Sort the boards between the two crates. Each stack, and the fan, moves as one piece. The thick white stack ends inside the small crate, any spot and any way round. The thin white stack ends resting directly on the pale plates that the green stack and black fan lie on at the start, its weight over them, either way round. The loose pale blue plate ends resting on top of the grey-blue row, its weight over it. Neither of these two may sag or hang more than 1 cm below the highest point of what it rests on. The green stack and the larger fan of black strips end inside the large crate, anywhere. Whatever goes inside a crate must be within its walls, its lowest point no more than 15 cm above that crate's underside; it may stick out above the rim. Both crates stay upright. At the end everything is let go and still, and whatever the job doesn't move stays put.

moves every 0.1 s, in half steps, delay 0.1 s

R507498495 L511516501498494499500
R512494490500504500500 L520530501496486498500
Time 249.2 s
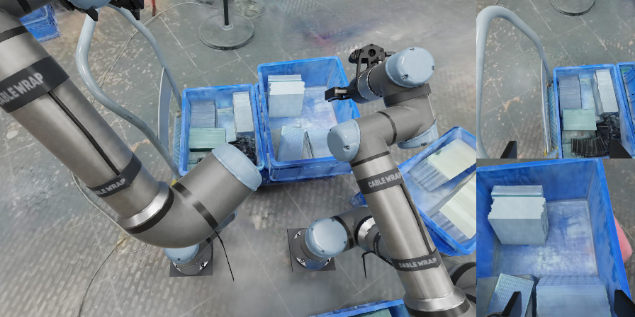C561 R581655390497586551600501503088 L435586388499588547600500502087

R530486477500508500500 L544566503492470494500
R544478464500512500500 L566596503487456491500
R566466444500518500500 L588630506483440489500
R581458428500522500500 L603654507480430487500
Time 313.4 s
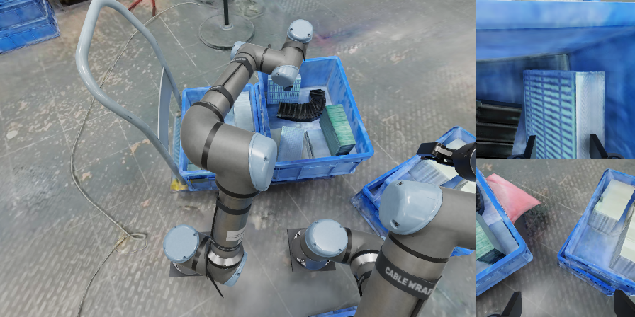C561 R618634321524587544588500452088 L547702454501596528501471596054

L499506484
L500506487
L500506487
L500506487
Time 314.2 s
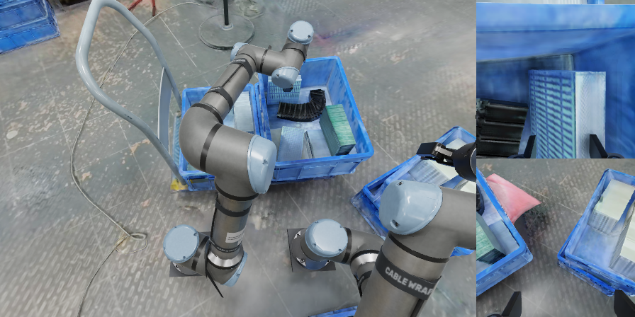C561 R618634321524587544588500452088 L547701452501596528501472596054

L500506487
L500504487
L500504487
L499504488
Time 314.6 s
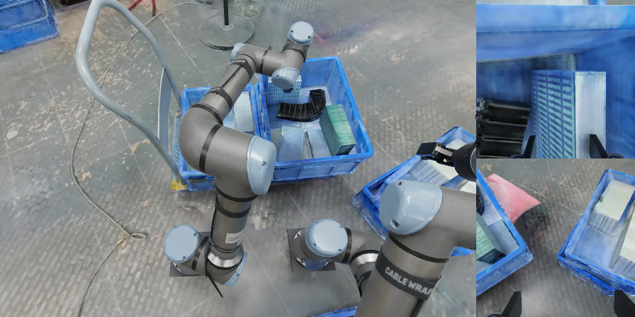C561 R618634321524587544588500452088 L547701451501596528501472596054

L500504491
L500504491
L499504493
L501504494
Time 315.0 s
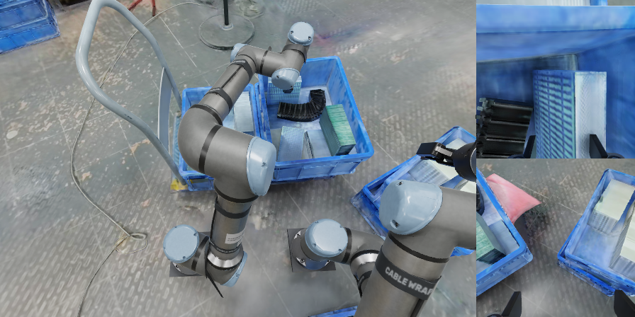C561 R618634321524587544588500452088 L547701450501596528501472596054

L500500500
hold
L500498500
L502496501
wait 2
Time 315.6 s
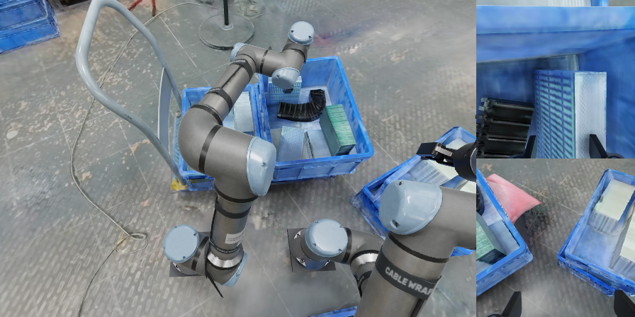C561 R618634321524587544588500452088 L547701450501596528501472596054

hold
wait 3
L500494504
L499488506
L498490517
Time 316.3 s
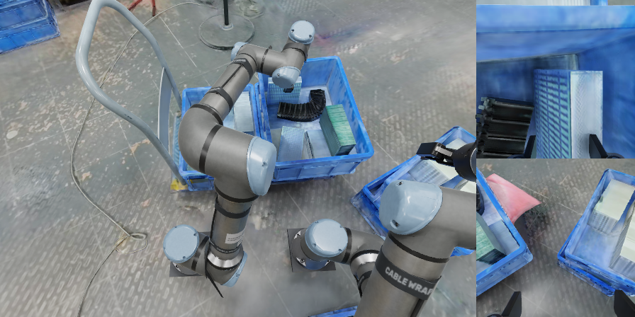C561 R618634321524587544588500452088 L547700450501596527501473596054

L497494528
L498498530
L495500531
L497500523
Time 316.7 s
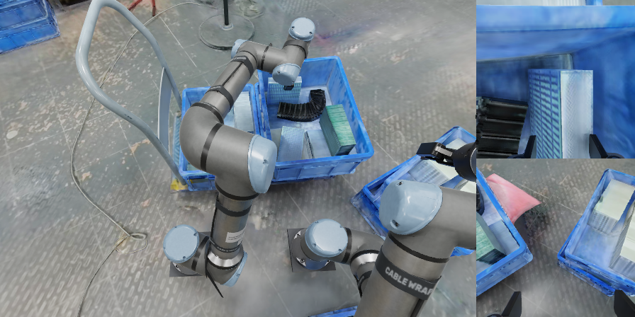C561 R618634321524587544588500452088 L548700453501596528501472596054

L496500516
L497500510
L497500505
hold
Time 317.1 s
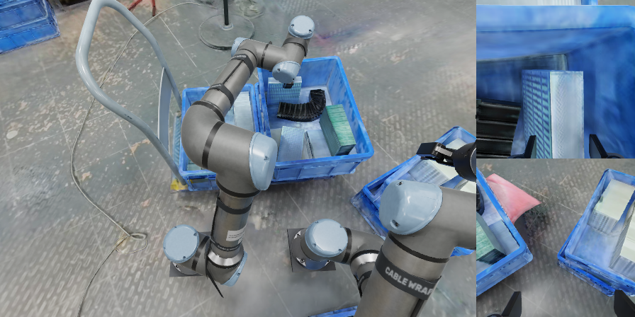C561 R618634321524587544588500452088 L547700455501596528501472596054

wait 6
L501506498498498499500
L502512496496498500500
L501518494493496501500
L501522494490496502500
L500516496491496500500
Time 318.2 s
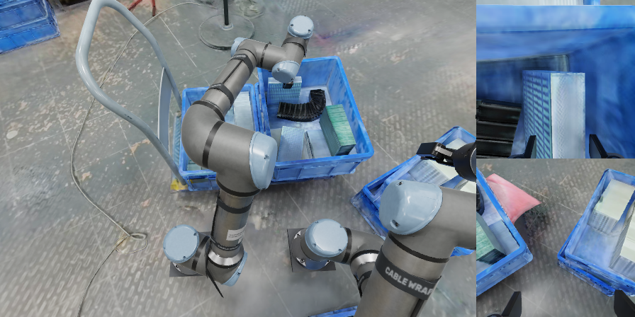C561 R618634321524587544588500452088 L547701454500597525500475597054

L501510498493498501500
L500506487493498501500
L501502478491498500500
L501510473482500500500
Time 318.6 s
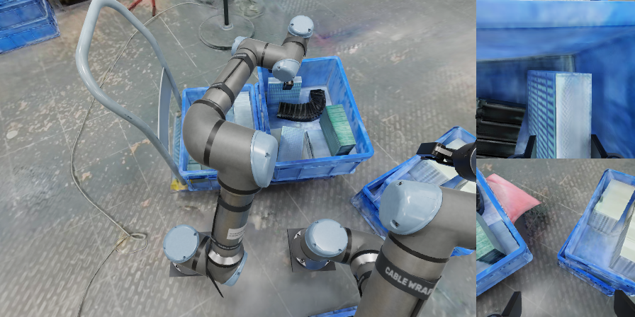C561 R618634321524587544588500452088 L547702453500598522499478598054

L501520469475500500500
L501522476473500499500
L500526482473500499500
L501520489479500500460
